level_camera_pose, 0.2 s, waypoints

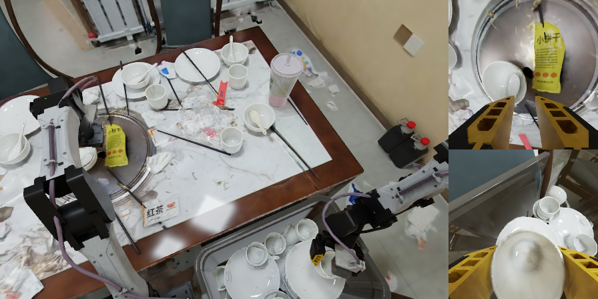R 303 810 48, -26 69 -67, -94 -3 33, 73. L -404 683 381, -23 96 14, 97 21 16, 30. Camera 1100, 0 88 47, 100 0 0
R576703262474569433406497533073 L399671345477596514597521516030

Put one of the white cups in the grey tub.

R574707257475571434407500536058 L398676344478597512597520515030
